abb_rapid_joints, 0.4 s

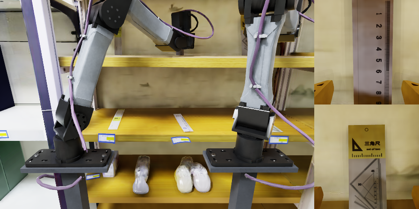R joints -40 78 53 34 -39 6, 383 -415 370, 99 -1 12, -1 -100 -1, 92. L joints -47 115 87 34 -47 6, 473 -96 334, 100 1 8, 1 -100 -2, 70. Camera -413 2 293, 96 0 -29, 0 -100 0
T_ROB_R: MoveAbsJ [-40.0,78.2,52.8,34.0,-39.4,6.3], vmax, fine, tool0;
T_ROB_R: g_MoveTo 92.1;
T_ROB_L: MoveAbsJ [-46.7,114.6,87.3,34.3,-47.0,6.5], vmax, fine, tool0;
T_ROB_L: g_MoveTo 70.1;

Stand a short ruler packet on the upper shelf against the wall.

T_ROB_R: g_MoveTo 93.0;
T_ROB_L: MoveAbsJ [-52.7,105.4,79.8,34.4,-52.1,7.8], vmax, fine, tool0;
T_ROB_L: g_MoveTo 69.5;
